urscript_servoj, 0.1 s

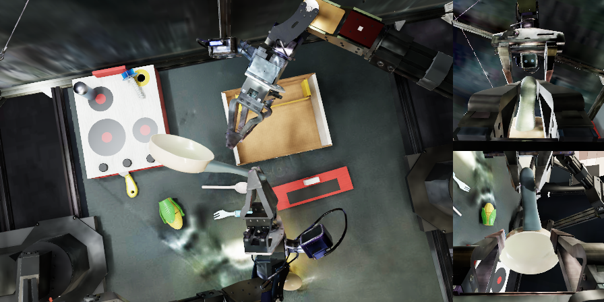R joints -43 29 -20 68 86 -3, 185 26 258, -69 63 -37, -20 33 92, 53. L joints -11 34 1 98 103 -49, 121 4 251, 97 -8 24, 20 -30 -93, 15. Camera 131 54 767, 7 -2 -100, -19 -98 0
servoj([-0.7418, 0.5088, -0.3405, 1.1879, 1.4983, -0.0588]) # right
rq_move(43) # right
servoj([-0.1913, 0.5853, 0.0174, 1.7054, 1.7946, -0.8478]) # left
rq_move(195) # left

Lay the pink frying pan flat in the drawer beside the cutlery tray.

servoj([-0.7415, 0.5002, -0.3371, 1.1911, 1.4988, -0.0635]) # right
rq_move(41) # right
rq_move(255) # left
